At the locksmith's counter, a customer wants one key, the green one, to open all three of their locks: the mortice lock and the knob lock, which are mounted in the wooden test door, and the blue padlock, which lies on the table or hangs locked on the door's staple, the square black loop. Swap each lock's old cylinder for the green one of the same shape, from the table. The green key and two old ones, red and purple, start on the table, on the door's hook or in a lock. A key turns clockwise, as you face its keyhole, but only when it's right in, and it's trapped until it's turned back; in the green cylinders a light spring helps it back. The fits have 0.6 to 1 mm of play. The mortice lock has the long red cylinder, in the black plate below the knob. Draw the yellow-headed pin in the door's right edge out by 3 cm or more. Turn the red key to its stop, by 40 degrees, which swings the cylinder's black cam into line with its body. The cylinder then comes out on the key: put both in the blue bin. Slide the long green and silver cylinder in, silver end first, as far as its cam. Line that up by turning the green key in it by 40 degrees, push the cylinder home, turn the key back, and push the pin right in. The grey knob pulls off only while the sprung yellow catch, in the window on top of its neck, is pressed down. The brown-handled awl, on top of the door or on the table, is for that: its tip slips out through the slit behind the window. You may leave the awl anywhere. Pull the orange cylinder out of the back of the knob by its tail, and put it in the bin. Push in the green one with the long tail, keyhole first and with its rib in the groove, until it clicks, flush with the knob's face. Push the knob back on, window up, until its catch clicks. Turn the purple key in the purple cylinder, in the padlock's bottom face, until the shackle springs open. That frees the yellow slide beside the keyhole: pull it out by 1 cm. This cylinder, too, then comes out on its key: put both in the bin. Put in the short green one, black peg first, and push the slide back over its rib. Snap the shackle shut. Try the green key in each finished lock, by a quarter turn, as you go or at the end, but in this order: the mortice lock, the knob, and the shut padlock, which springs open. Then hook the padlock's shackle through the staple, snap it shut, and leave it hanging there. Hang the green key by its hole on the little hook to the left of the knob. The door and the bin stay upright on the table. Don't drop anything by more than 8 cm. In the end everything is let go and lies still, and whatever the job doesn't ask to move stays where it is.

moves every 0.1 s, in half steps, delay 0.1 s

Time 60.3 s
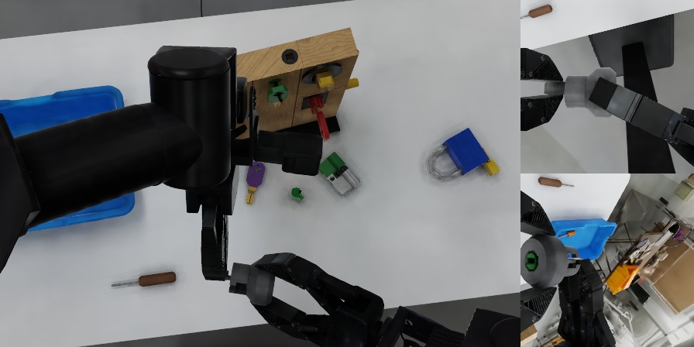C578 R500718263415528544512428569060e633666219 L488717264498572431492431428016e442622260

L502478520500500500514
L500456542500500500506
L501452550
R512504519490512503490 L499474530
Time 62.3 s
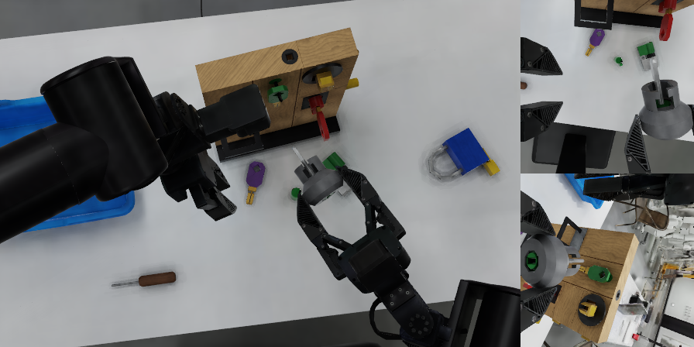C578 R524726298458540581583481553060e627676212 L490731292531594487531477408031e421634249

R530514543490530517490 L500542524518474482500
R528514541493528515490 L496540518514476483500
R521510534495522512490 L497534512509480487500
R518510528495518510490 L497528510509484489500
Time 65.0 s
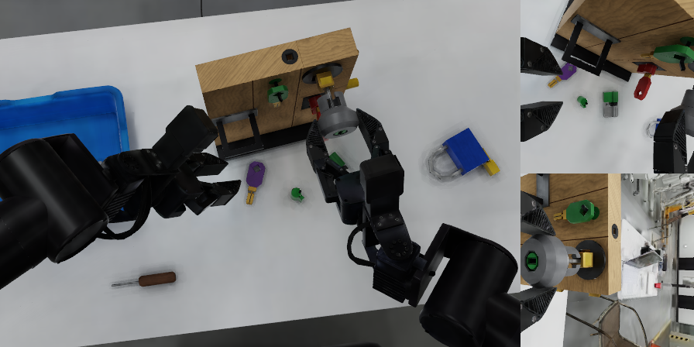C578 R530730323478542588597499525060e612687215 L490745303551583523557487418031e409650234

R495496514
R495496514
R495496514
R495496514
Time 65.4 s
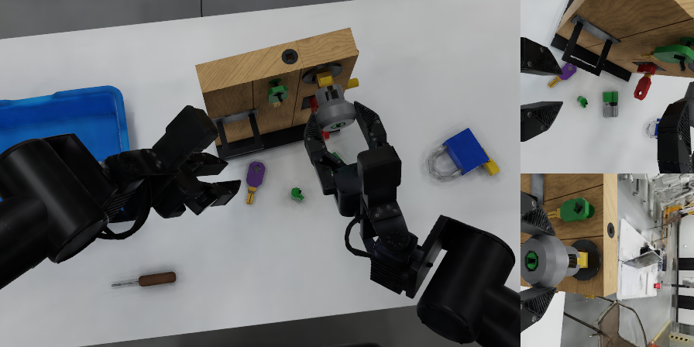C578 R529730325478542588597499525060e611687216 L490745303551583523557487418031e409650234

R495496514
R497496516
R497496516
R497496512
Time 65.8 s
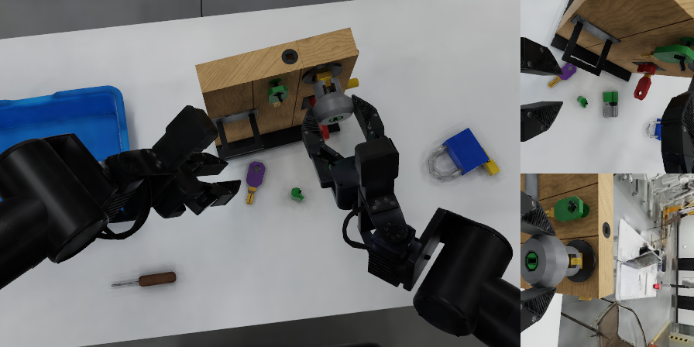C578 R529729328478542588597499525060e610687218 L490745303551583523557487418031e409650234

R497496514
R497496516
R496496518
R499496512
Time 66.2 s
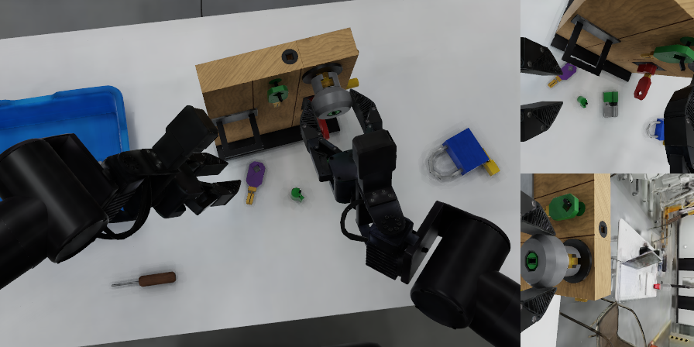C578 R528729330478542588597499525060e609687219 L490745303551583523557487418031e409650234

R499496506
R500496504
R500496504
R500496504
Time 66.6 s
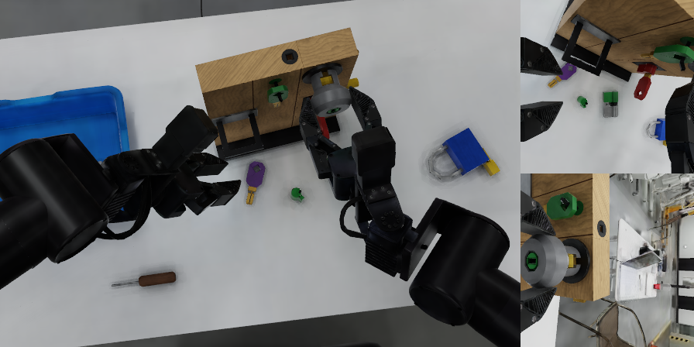C578 R528729330478542588597499525060e608687220 L490745303551583523557487418031e409650234

R500496504
R500496504
R500496504
R500496504
R500496504
R500496504
R500496504
R500496504
R500496504502500500521
R500496504502500500521
R508486477500500498519 L493522505502486502509
R517478447500498496509 L489546509504474504509
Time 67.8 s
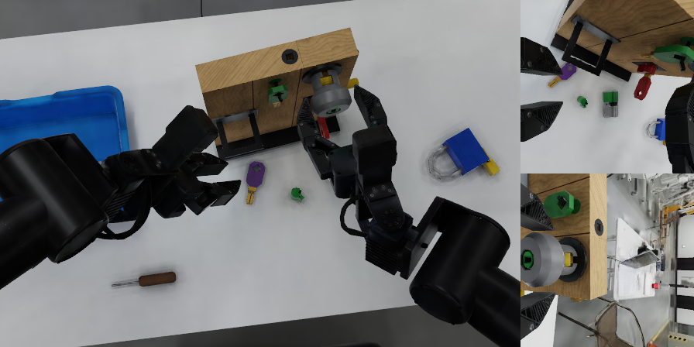C578 R528728330478541588597499524075e609687219 L490746304550583525558488420032e409651233

R514486453 L494544497500482502507
R525504470499490488490 L500546498502480502510
R538508479500484478489 L501554510506470505508
R551512489501480470480 L514564499504468502506
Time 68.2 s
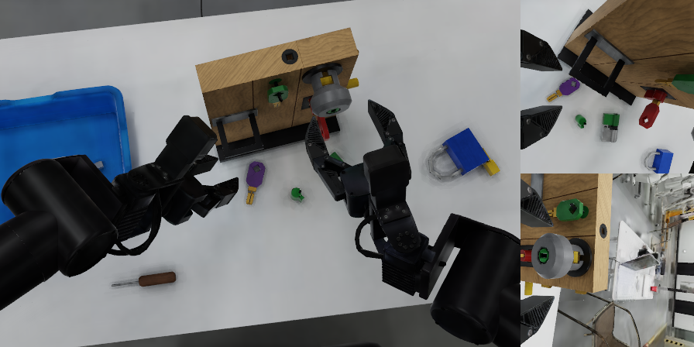C578 R533725324477542588595493529076e616683217 L488754306542583536572494431043e411656231

R549514494503478466485 L524564496504468500500
R548516500505478466479 L532564497506468499500
R544518500503476468485 L534568497506468499500
R540520504503478466479 L535570495506468499500
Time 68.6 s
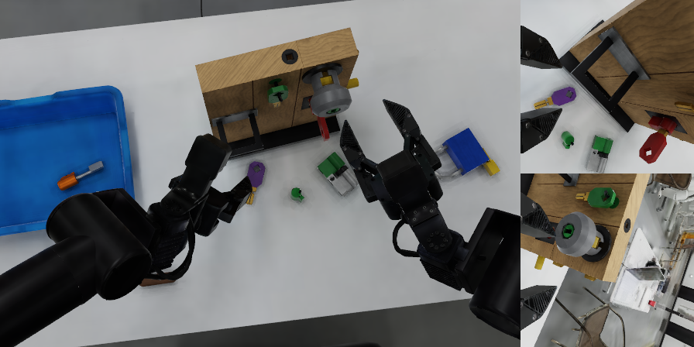C578 R542728323473546585586471543054e626675219 L491766309530581550587498450047e418668229

R535522509503478466485 L535568495506468499500e565574472
R523528510503476468489 L537566495506468499500e573572468
R523530516505478468495 L537568493506466497500
R511536517503478468500 L527544490502482498500
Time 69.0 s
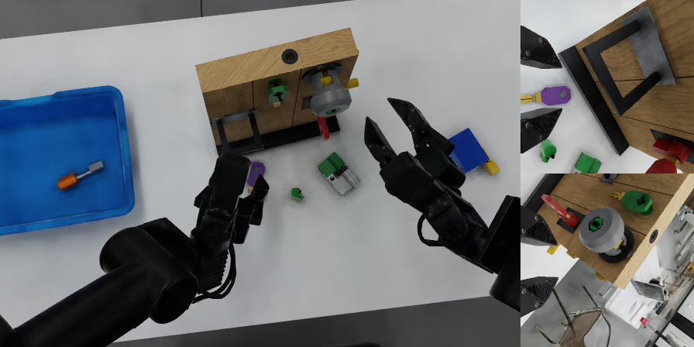C578 R548732325470550581568451555036e630669223 L497778311517577562596501473047e429680225

R504540520503478468500 L515520487
R496540526505476470500
R494544526505476472500
R492544525505476472500e476510526
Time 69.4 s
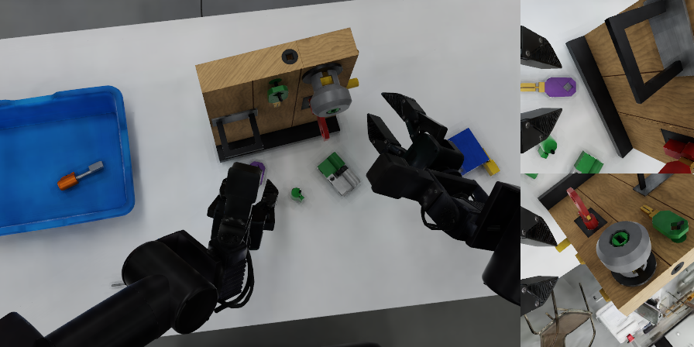C578 R549740330469554578545436563035e627668229 L499782309514577563597500477047e435684223

R492544525505474470500
R492544525505474472500
R493544528505474472500
R495528516504486482500
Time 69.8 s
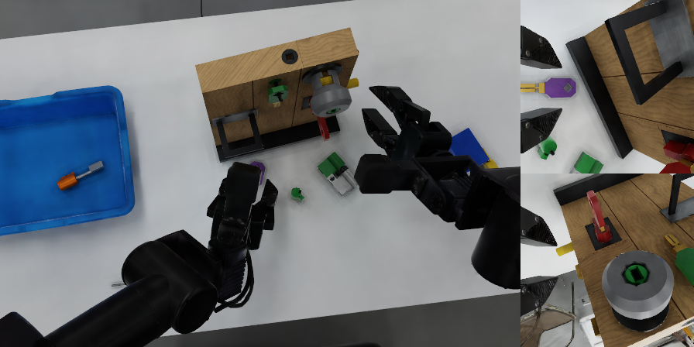C578 R547748336466558574519427566035e623669235 L499782309514577563597500478047e435684223

R495524514503488486500
R495528514504484482500
R499530514504484482500
R495518508501490490500
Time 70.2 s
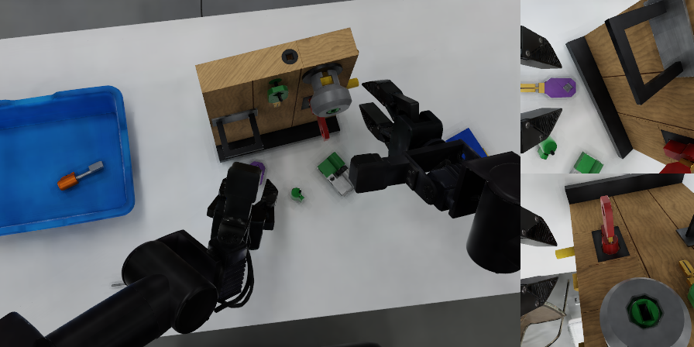C578 R547753340465560572503424565035e619669239 L499782309514577563597500478047e435684223

R497516506501492492500
R497516506501490490500
R498518504501492490500
R497514506501492492500
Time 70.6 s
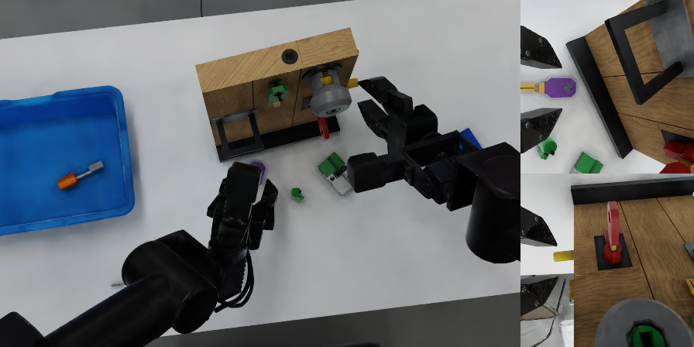C578 R546756342465562571494423564035e616669241 L499782309514577563597500478047e435684223

R496516504501490492500
R499516506503492490500
R498514502501494492500
R496510498
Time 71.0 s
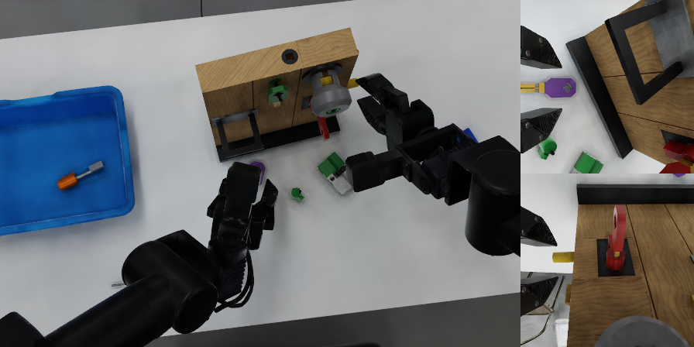C578 R546758343465562570486423562035e614670243 L499782309514577563597500478047e435684223

R500504498
R500504496
R499504494
R499506494
R500504496
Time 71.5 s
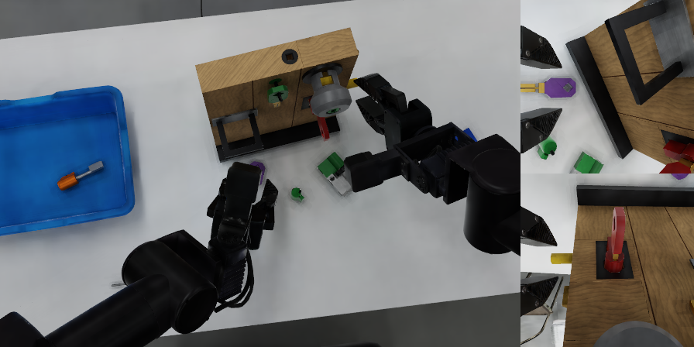C578 R545759344465563569485423562035e613670244 L499782309514577563597500478047e436684223

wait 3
R491520515 L503518514
R481538532502500502500 L505536529502500500500
R479532534 L509538531
R488524527 L510534523
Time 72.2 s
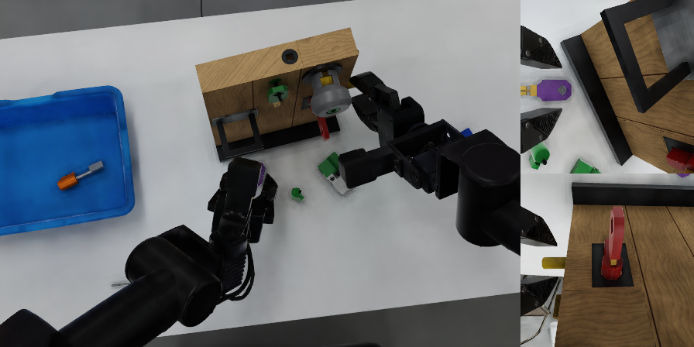C578 R543764347464562569485423562035e608672246 L499787313514576563598501478047e440685225

R494510518 L508526519
R497500508 L507520515
R500496504 L505510509
L504504502
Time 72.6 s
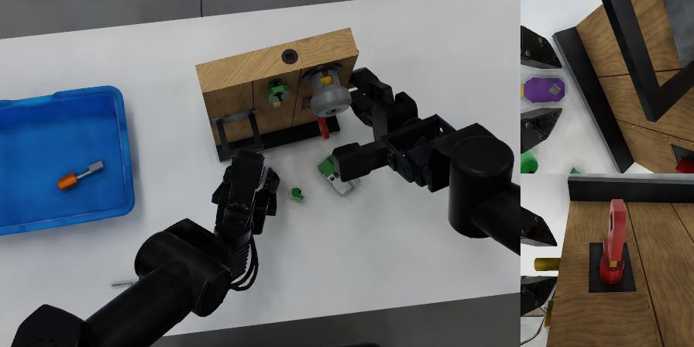C578 R542766349464562570485423561035e604673247 L500792317514576563598501478047e448686227

R498498502500500500465 L504500500500500500460
R498498502500500500465 L502500498500500500460
R500498502500500500475 L502500498500500500462
R500502498498500500486 L502500498500500498471
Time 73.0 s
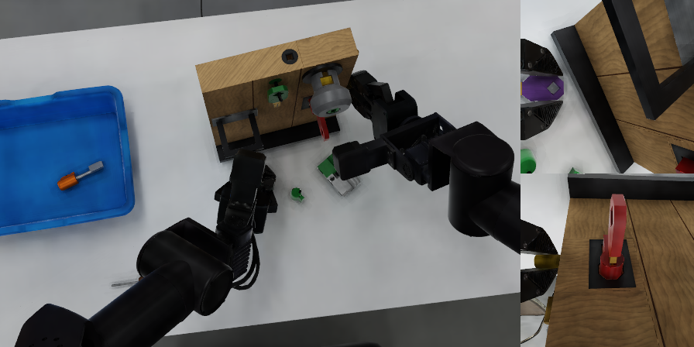C578 R542766350464562570485422561015e604673248 L501792317514576563598501478029e449686227

R500502498498500500486 L500500498500500500471
R500502498500500500486 L500500498500500500471
R512502501 L499484490
R524502504 L497468484
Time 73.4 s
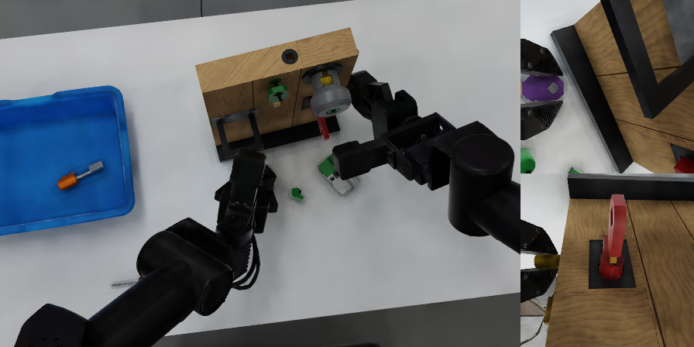C578 R542766350464562570485423561015e604673248 L501791317514576563598501478029e448686227

R530502507 L492464477
R532502507 L492468477
R528502507 L492476477
R520502504 L494482479
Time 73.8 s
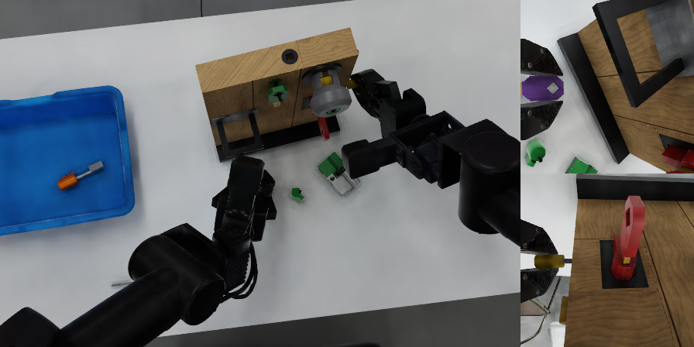C578 R545766350463562569485422561015e605672247 L500784312514576564598501478029e439685225

R518502504 L495486484
R516502503 L497492488
R518502504 L499496494
R522502506
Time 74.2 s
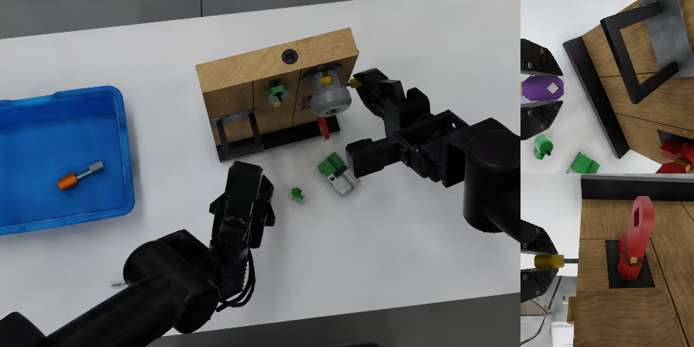C578 R546766351463562569485422561015e605672247 L499782310514576564598501478029e436684223

R526502506
R526502506
R522502504
R516502503
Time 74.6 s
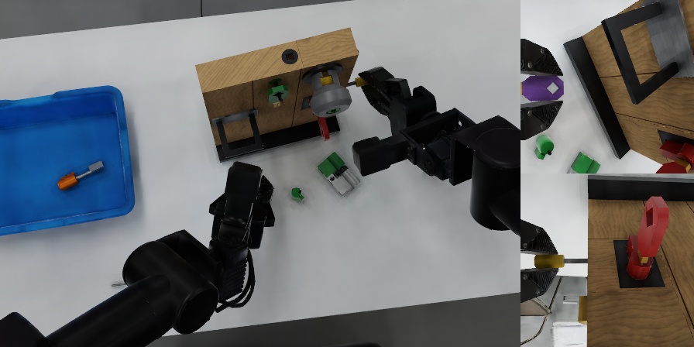C578 R549766351463562569485422561015e606672248 L499782310514576564598501478029e435684223

R512502503
R510502503
R510502501
R510502501
R508502501
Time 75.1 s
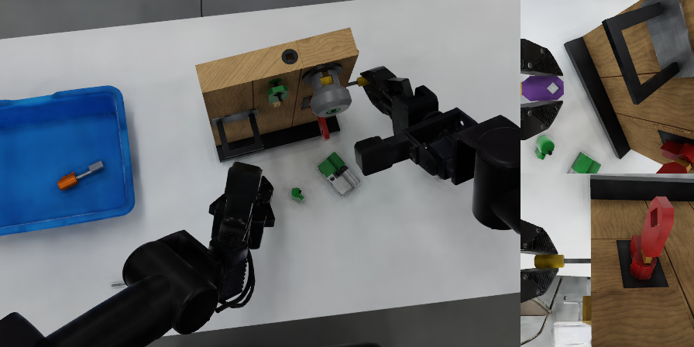C578 R550766352463562569485422561015e606672248 L499782310514576564598501478029e435684223

R506500501
R506500501
R504502500
hold
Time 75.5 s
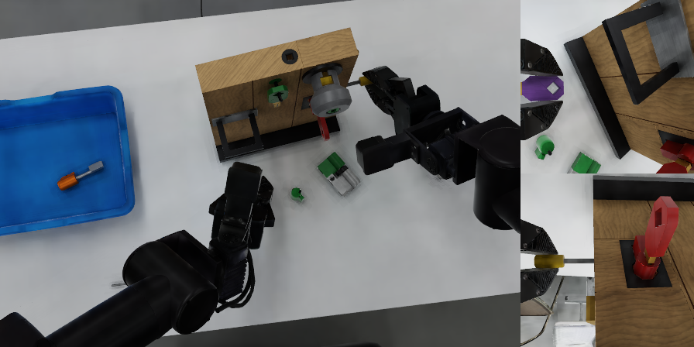C578 R551766352464562570485422561015e606672247 L499782310514576564598501478029e435684223

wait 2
R500500500500500500520
R500500500500500500520
R506480478500500502517 L514500483498516500490
R510458457500500504507 L527500466498530502490
